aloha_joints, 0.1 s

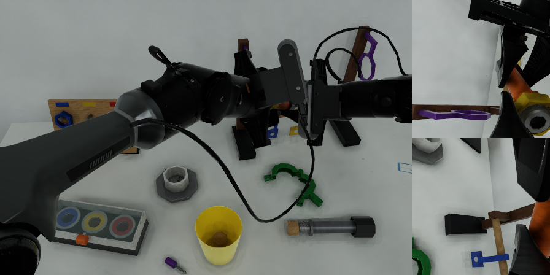R joints 8 119 -80 -93 -41 12, 498 -91 164, 54 73 -43, 67 -5 74, 22. L joints -38 115 -96 -8 22 59, 455 -64 207, 63 -50 -60, -75 -17 -64, 38. Camera 10 33 579, 70 2 -71, -1 -100 -4
[-0.655, 2.015, -1.670, -0.132, 0.376, 1.033, 0.38, 0.145, 2.077, -1.391, -1.618, -0.720, 0.204, 0.22]

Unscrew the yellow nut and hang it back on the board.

[-0.659, 2.025, -1.679, -0.089, 0.380, 1.270, 0.00, 0.145, 2.077, -1.392, -1.618, -0.720, 0.204, 0.00]
